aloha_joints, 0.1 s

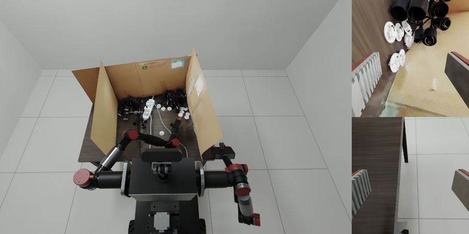R joints 66 -70 -71 -136 28 65 2, 310 -386 70, 77 4 -63, 2 -100 -3, 70. L joints 3 121 39 -65 156 -67 -27, 507 -99 80, 90 -27 -35, 31 -17 93, 54. Camera -166 -39 1324, 49 -2 -87, -1 -100 2
[0.048, 2.111, 0.686, -1.138, 2.714, -1.162, -0.465, 0.78, 1.157, -1.224, -1.244, -2.379, 0.490, 1.128, 0.042, 1.00]

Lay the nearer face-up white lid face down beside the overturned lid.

[0.019, 2.122, 0.757, -1.125, 2.734, -1.062, -0.254, 0.78, 1.157, -1.224, -1.244, -2.379, 0.490, 1.128, 0.042, 1.00]
